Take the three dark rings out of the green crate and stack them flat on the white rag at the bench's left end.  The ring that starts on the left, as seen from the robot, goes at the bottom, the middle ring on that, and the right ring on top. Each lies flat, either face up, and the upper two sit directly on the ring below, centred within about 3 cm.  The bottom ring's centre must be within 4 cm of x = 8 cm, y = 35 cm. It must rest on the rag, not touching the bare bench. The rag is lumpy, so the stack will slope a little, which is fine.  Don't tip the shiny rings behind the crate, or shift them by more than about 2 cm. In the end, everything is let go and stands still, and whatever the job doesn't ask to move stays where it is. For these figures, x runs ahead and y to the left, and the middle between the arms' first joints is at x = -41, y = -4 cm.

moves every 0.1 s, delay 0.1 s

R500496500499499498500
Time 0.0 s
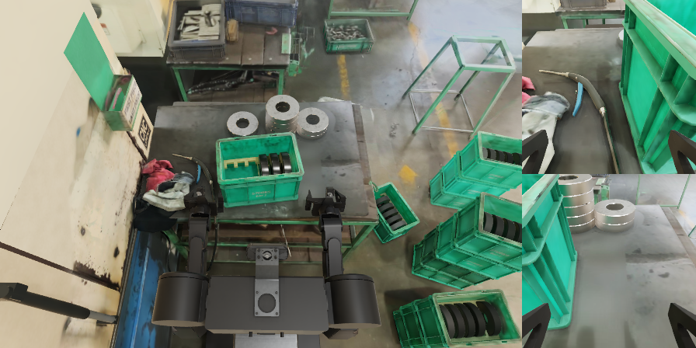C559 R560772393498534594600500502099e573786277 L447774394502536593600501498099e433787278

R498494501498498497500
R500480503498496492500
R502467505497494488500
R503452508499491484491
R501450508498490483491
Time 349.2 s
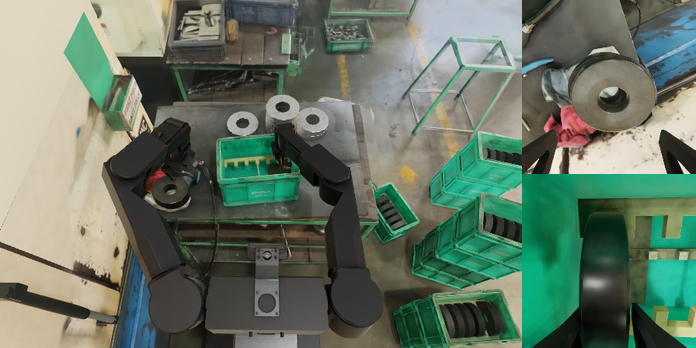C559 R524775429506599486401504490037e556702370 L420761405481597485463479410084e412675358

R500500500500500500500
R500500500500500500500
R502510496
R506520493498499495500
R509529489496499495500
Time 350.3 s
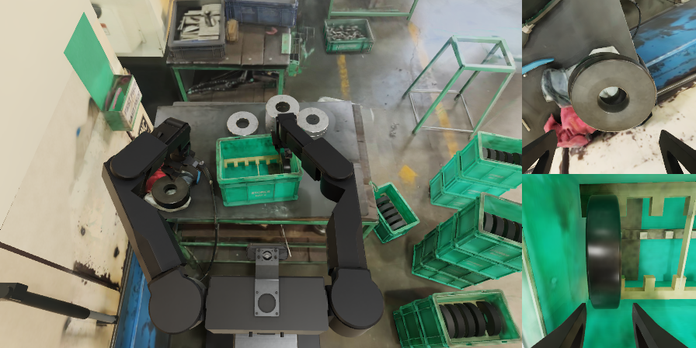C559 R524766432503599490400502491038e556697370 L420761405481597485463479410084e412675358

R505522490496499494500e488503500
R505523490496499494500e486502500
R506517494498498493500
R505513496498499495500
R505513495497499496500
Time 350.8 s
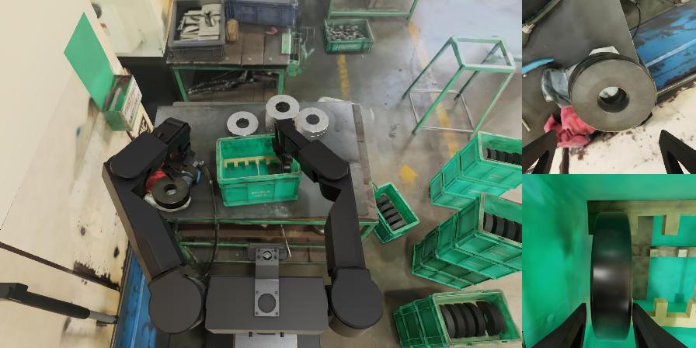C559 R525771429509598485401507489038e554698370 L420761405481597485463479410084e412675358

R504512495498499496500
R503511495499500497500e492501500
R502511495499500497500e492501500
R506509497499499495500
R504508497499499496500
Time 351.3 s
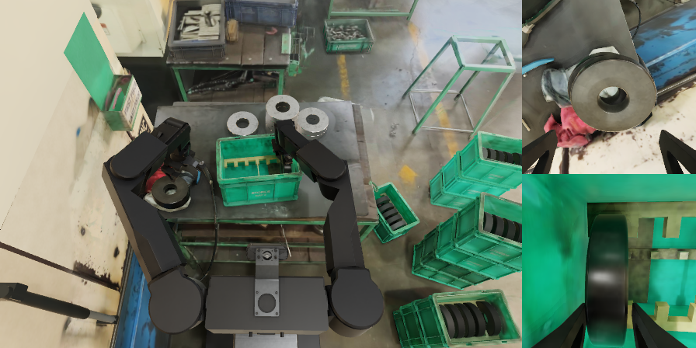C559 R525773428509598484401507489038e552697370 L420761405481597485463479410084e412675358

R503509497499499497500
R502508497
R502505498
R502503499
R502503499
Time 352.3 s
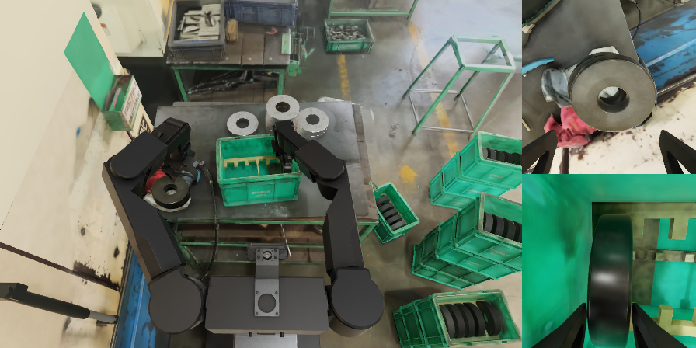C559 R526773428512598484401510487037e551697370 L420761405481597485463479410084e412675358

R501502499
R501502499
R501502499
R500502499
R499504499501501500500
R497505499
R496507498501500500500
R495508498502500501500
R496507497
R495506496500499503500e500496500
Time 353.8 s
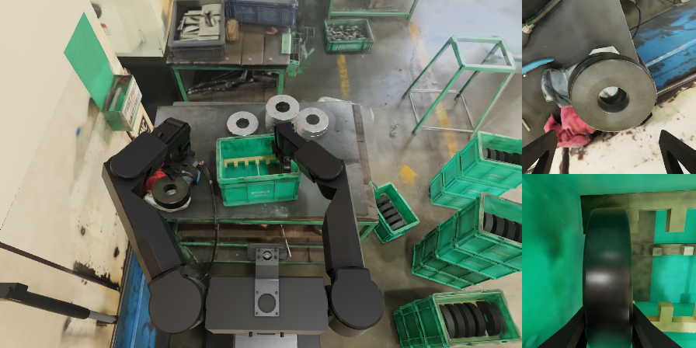C559 R525775429509599487401508492033e550697370 L420761405481597485463479410084e412675358

hold
R499500499500499501500e502500500
R498500498499498503500e506499500
R496499497499497504500e507499500
R497499498499498504500e507499500
R499500498
R499500498
R499499498
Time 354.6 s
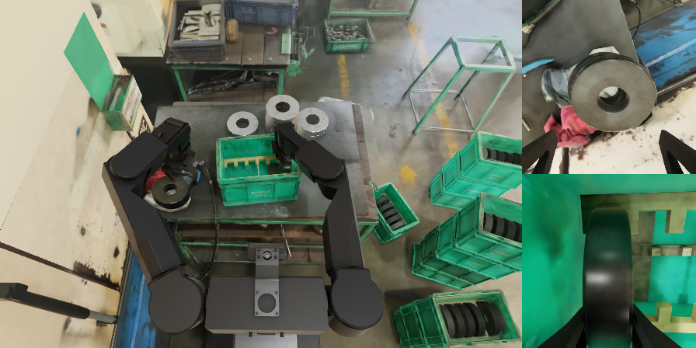C559 R525776429507599487401506490033e551697370 L420761405481597485463479410084e412675358

R499500498
R499500498
R499500498
R499500498
R499500498
R499500498
R499500498
R499500498
R499500498
R499500498
R499500498499499501468
R499500498499499501468
R499500498500500501469
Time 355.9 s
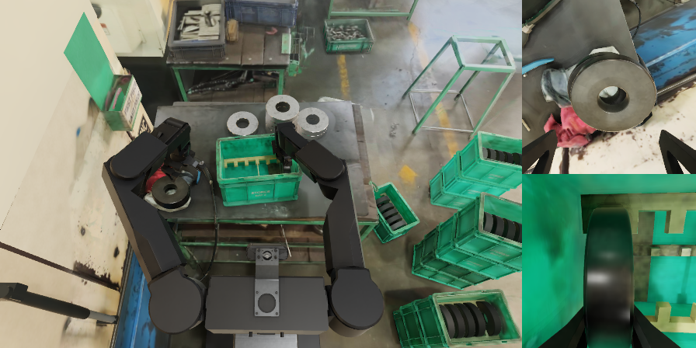C559 R525776429507599487401506490032e551697370 L420761405481597485463479410084e412675358

R499500498500500501469
R499500498499499501469
R499500498
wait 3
R499496501500500500490e500498500
R499489506502501500490e499494500
R499485509503501501490e499492500
R499486508503500501490e499492500
R499486508
R499488506
R499489505
R499489506
R499489505
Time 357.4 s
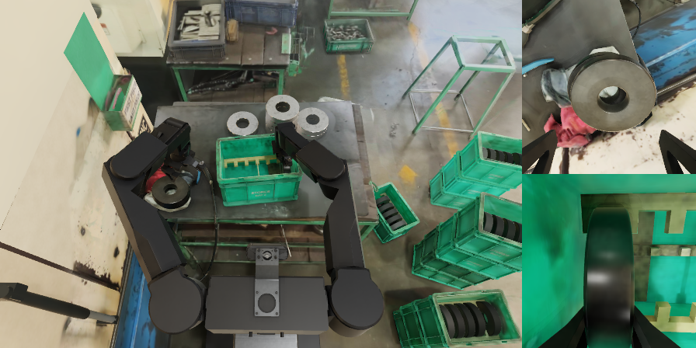C559 R525776429507599487401505489032e552697370 L420761405481597485463479410084e412675358

R499489506
R499489505
R499490505
R498490505
R498490505
R498490505
R499490505
R498491505
R499491505
R499491505
R499491505
R499491505
R499491505
R499492505
R500492505
R500492505
R501492505
R501492505
R500492505
R500492505
R501489504e502496500
R502484503501501500490e508496500
R500482503e509496500
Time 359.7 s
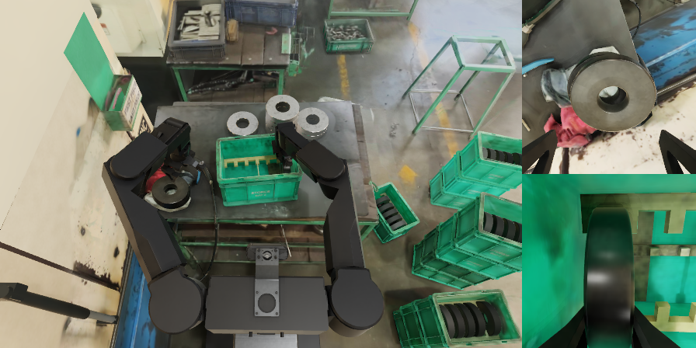C559 R525775429506599487401505490032e552697370 L420761405481597485463479410084e412675358

R500483503e507495500
R500486504
R501488504
R502488505
R502488505
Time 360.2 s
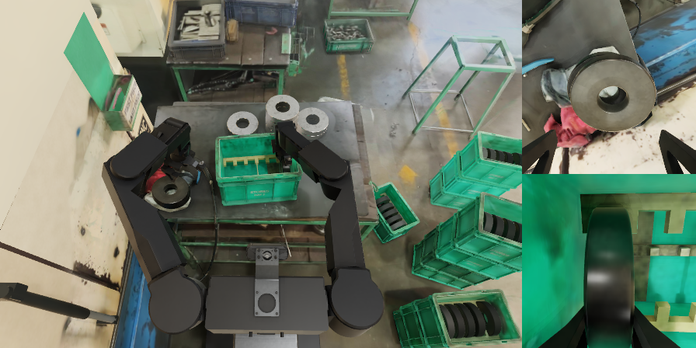C559 R524774429505599487401504490032e554697370 L420761405481597485463479410084e412675358

R502488505
R502488505
R502488505
R502488505
R502488505
R502488505
R502488505
R502488505
R502488505
R502488505501500499490e499495500
R502487505501500496490e496495500
R502487505502500495490e494495500
R503488508503501497490e496494500
R500488507503501498490
R499488506502501498490
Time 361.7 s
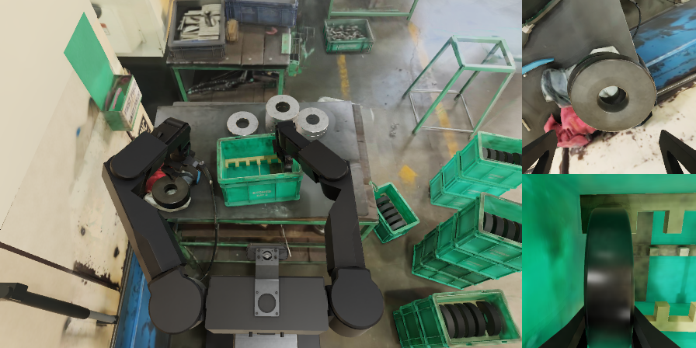C559 R526774429508599486401507490031e554697370 L420761405481597485463479410084e412675358

R499488506
R499488506502500498490
R499489506502500498490
R499489506502500498490
R499489506503500498490
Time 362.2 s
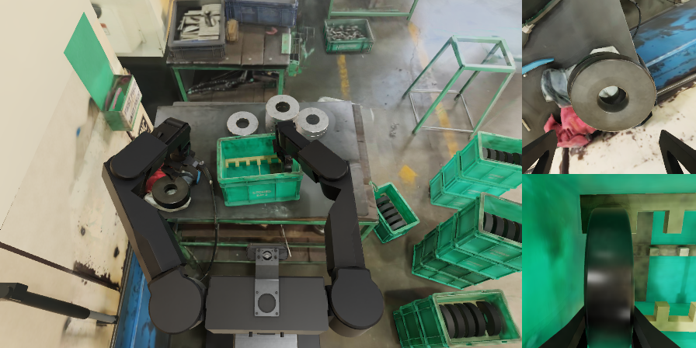C559 R526773429508599486401507491031e553697370 L420761405481597485463479410084e412675358

R499489505502500498490
R499489505502500498490
R499489505502500498490
R499489505502500498490
R499489505502500498490
R499489505502500498490
R497489505503499497490e495494500
R495489505503499496490e493494500
R493489504503499496490e492494500
R493489504503498496490e492494500
R494490505503498497490
R494490505503498497490
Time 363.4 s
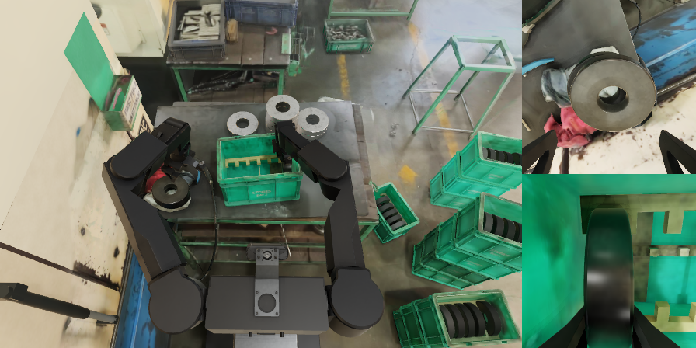C559 R526773429509599486401508491032e553697370 L420761405481597485463479410084e412675358

R494490505503498497490
R494490505503499497490
R494490504503499497490
R494490504503498497490
R494490505503498497490
R494490505503498497490
R494490505503498497490
R494490505503498497490
R494490504503499497490
R494490505503499497490
R494490505503498497490
R494490505503498497490e493494500
R494490505503498496490e492494500
R494490505503498496490e491494500
R494490505503499496490e491494500
R494490505503499496490
R494490505503498496490
R495491505504498496490
R495491505504498496490
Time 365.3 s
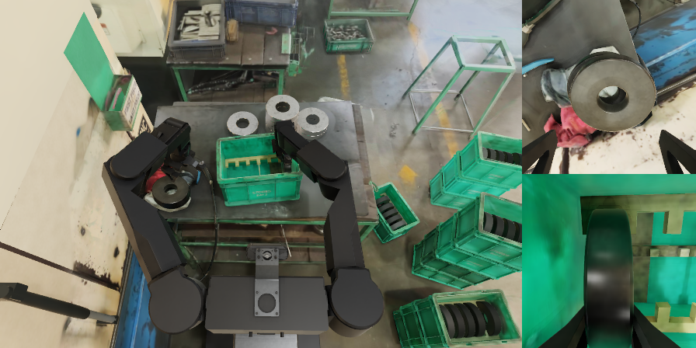C559 R526773429510598486401509491032e552697370 L420761405481597485463479410084e412675358

R495491504503498496490
R495490504503498496490
R495491505504498496490
R495491505504498496490
R495491504503498496490
R495491504503498496490
R495491505504498496490
R495491505504498496490
R495491504503498496490
R496500502502498498490e495498500
R498516498500497502490e497504500
R499524494498497504490e498508500
R502517494e499507500
R502515493498499498490
R502515493498498498490
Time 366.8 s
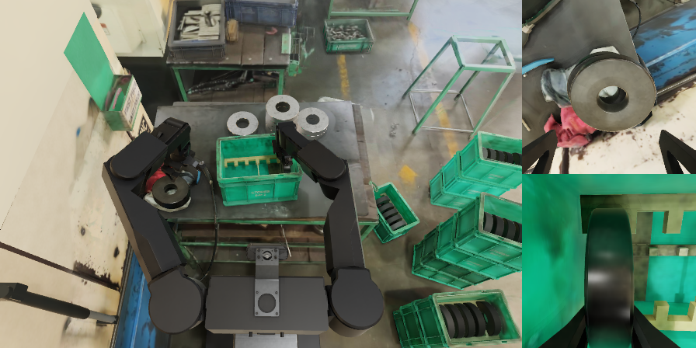C559 R525775429505599487401504490031e552697370 L420761405481597485463479410084e412675358

R502515493498498498490
R502515492498499498490
R503515492497499498490
R502515492497498498490
R502515493498499498490
R502515493
R502514493
R502514493
R502514493
R502514493
R502514493
R501514493498499497514
R501514493498499496507
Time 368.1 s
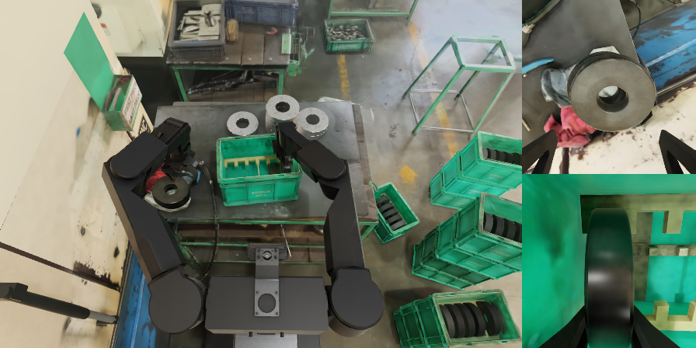C559 R525775429506599487401504490031e553695370 L420761405481597485463479410084e412675358

R502492492504500497509
R504473491509500499500
R499487482502494501500
R501512482496496500500e509499499
R501533482493498498500e498514502
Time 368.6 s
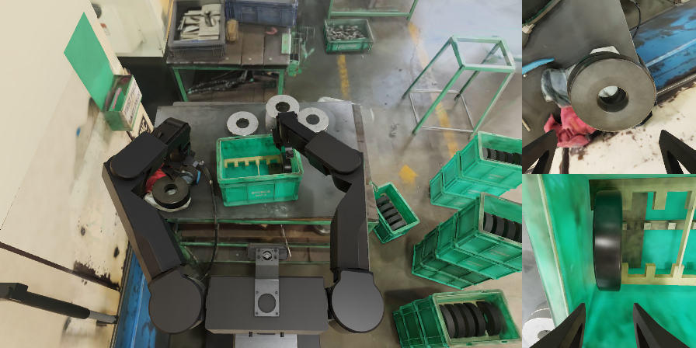C559 R524758432504600501400504491039e559684369 L420761405481597485463479410084e412675358

R504534483494498496500
R503532485495499497500
R502532484494499497500
R501529485495498498500
R502519491497499498500
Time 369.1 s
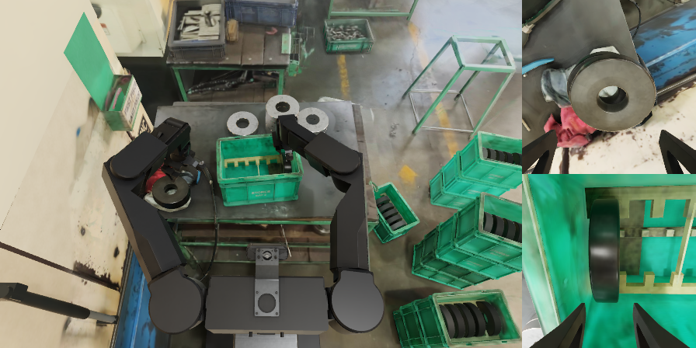C559 R524763429505600497401505491039e559686369 L420761405481597485463479410084e412675358

R500506496
hold
R503500501
R502500501
hold
hold
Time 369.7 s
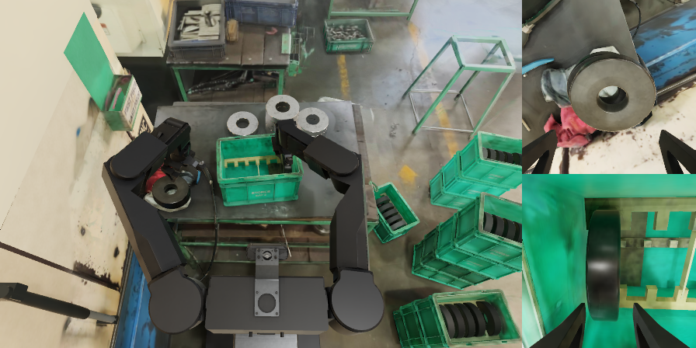C559 R524766428506600495401505490039e559688369 L420761405481597485463479410084e412675358

R504502501501500499500
R505504502502500497500
R503507501
R501510500501500499500
R501513499
R500514498
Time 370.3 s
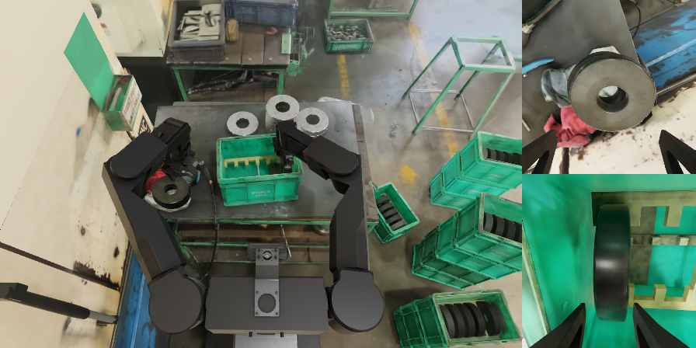C559 R526768429509600498401509490039e559688369 L420761405481597485463479410084e412675358

R500513499
R500511500
R498507500
R498509499
R498511499
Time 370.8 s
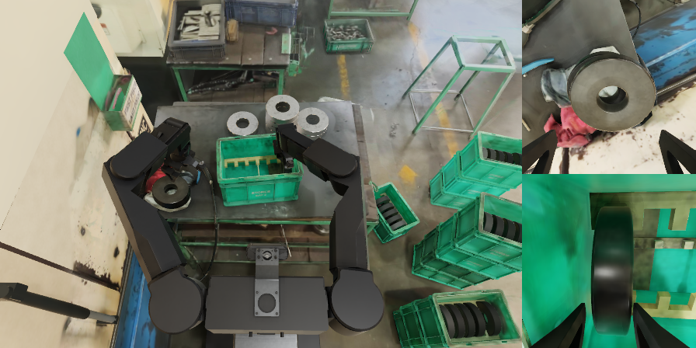C559 R526771428509600498401509490039e559691369 L420761405481597485463479410084e412675358

R498510499
R498509498
R498509499
R499508499500500500495
R499507499499500500495
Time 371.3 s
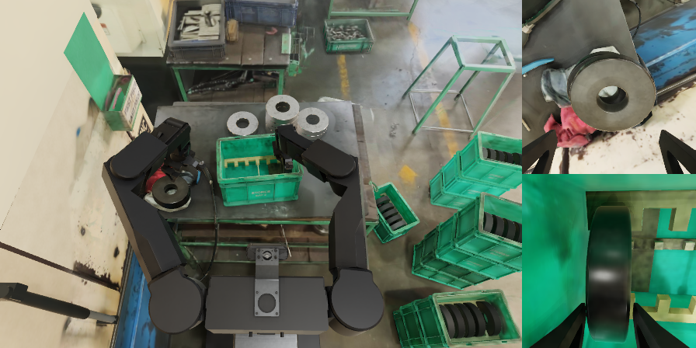C559 R526773429509600498401509490039e558692369 L420761405481597485463479410084e412675358

R499505498
R499502500
R498502500
R498502500
R498502500
R498501499
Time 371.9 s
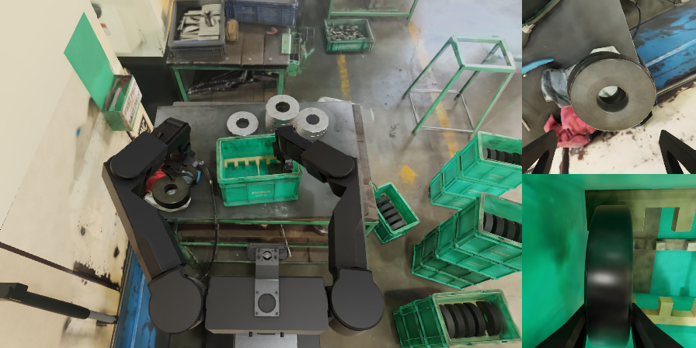C559 R526774429509600498401509490035e558693370 L420761405481597485463479410084e412675358

R498501499
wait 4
R498500499500500501500
R498500499
R498500499500499503500
R499500499500499504500
R501501499499500504492
R500501498499500505492
R500501497499500504468
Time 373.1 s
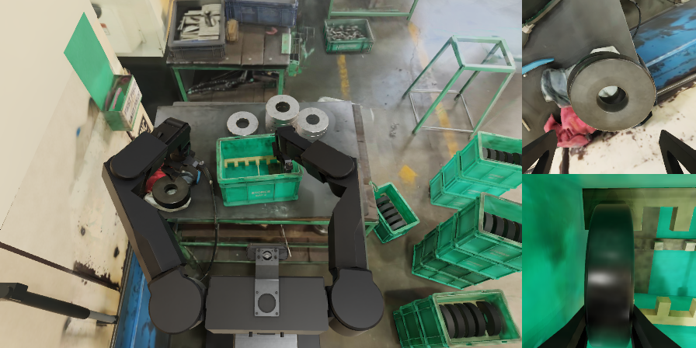C559 R525775429508600498401507489032e558693370 L420761405481597485463479410084e412675358

R500501497499500503469
R499501497499500502469
R499501497
R499501497
R499501497
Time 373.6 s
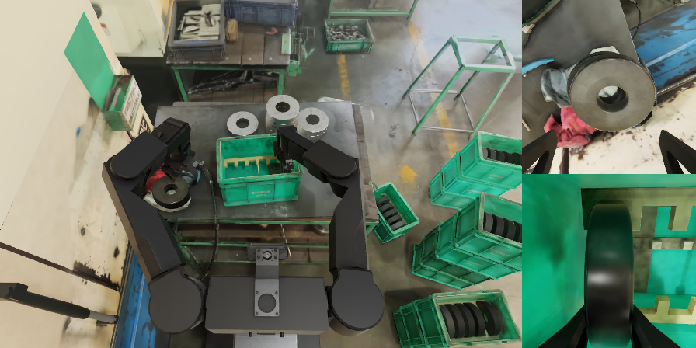C559 R526775429505600498401505490032e559693369 L420761405481597485463479410084e412675358

R499501498
R499501498
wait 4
R499497502e499498500
R499489506502501501490e498492500
R500484509503501501490e498489500
R503485509503501499490e499490500
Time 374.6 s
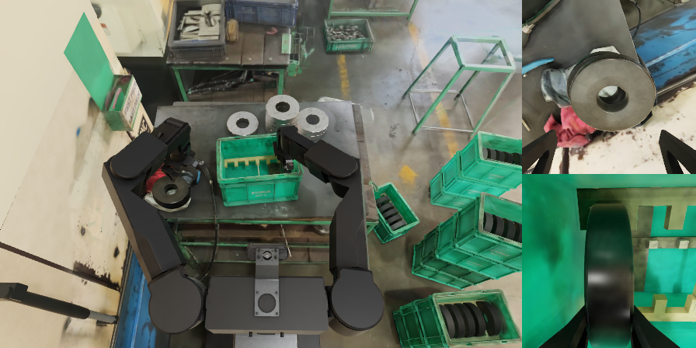C559 R525775429503600498401503490031e560693369 L420761405481597485463479410084e412675358

R503487508503501499490
R503488508503501499490
R502488507
R501488507
R501489507
R502489507
R503489507
R503489507
R502489507
R502490507
R502490507
R502490506
R502490506
R502490506
R501491506
R501491506
R502491506
R502491506
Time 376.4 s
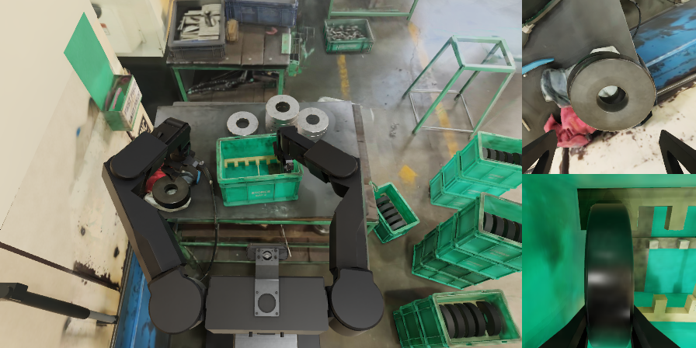C559 R525775429503600498401503490031e560693369 L420761405481597485463479410084e412675358

R502491506
R501491506
R501491506
R501491506
R502488506e502495500
R503481505e507494499
R503478505e508494499
R500500500500500500490
R500500500
R502502501
